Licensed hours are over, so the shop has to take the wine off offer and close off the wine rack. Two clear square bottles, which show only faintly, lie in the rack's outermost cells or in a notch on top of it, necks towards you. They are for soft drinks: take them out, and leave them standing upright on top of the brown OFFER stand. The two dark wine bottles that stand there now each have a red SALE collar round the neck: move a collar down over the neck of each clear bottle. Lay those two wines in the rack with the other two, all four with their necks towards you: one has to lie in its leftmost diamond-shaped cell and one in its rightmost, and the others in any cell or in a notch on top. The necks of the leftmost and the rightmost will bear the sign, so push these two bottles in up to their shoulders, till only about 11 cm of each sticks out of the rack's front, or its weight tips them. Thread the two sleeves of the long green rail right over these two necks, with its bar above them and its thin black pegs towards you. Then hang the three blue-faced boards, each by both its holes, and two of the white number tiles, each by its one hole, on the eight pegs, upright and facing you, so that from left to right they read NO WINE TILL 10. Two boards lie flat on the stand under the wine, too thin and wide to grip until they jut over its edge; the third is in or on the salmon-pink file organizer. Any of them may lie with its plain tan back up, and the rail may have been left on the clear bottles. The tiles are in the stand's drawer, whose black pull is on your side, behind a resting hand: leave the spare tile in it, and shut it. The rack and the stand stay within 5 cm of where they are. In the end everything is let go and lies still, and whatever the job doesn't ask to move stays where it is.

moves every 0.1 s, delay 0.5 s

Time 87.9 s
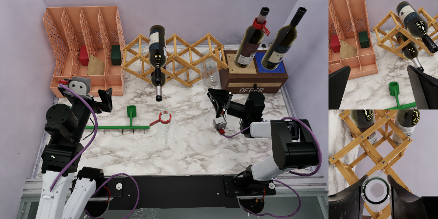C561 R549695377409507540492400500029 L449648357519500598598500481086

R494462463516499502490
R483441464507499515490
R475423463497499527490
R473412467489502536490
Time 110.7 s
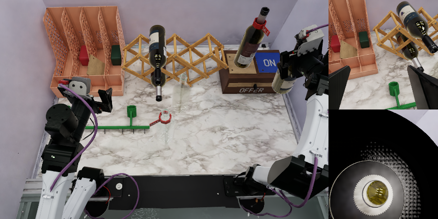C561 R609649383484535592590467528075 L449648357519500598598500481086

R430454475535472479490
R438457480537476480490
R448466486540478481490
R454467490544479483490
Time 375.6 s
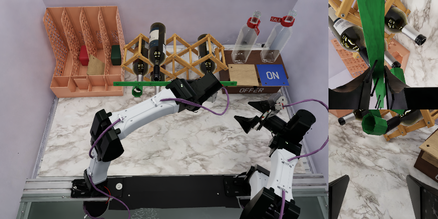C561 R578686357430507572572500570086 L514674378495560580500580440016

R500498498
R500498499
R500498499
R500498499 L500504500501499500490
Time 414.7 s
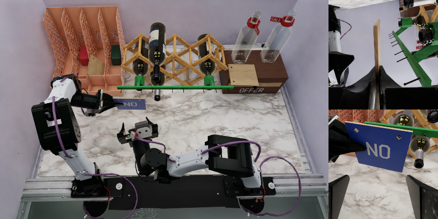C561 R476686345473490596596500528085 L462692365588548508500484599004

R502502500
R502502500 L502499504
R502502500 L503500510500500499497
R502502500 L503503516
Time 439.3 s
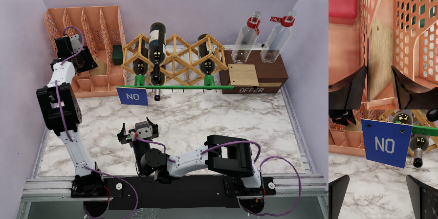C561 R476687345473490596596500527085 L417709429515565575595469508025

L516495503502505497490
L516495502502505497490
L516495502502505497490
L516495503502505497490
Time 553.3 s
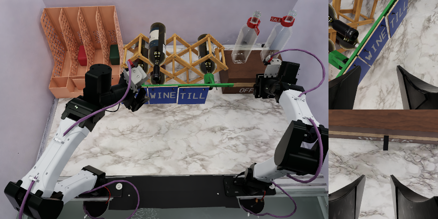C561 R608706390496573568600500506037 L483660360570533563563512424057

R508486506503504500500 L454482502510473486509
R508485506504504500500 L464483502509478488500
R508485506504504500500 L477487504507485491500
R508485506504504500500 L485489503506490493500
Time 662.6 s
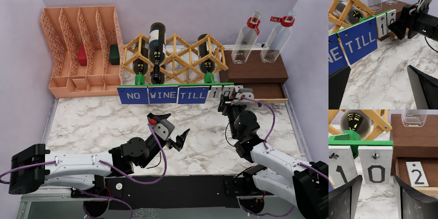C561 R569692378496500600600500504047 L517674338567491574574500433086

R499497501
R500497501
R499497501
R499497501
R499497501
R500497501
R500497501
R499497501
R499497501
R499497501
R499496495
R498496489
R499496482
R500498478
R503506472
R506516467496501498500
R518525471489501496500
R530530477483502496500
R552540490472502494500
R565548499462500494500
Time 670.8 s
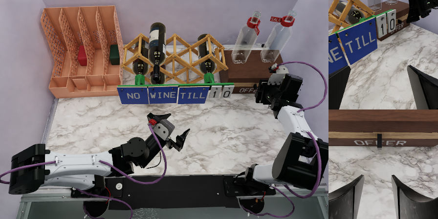C561 R610706388498558581600500502041 L517674338567491574574500433086

hold
hold
hold
hold
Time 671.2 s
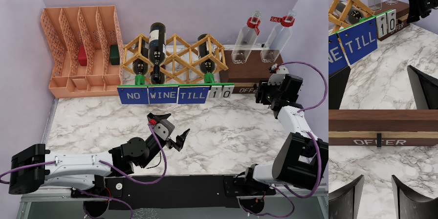C561 R610706388498558581600501502041 L517674338567491574574500433086

hold
hold
hold
hold
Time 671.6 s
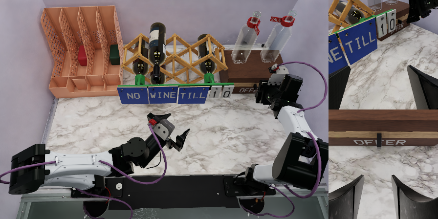C561 R610706388498558581600501502041 L517674338567491574574500433086

done
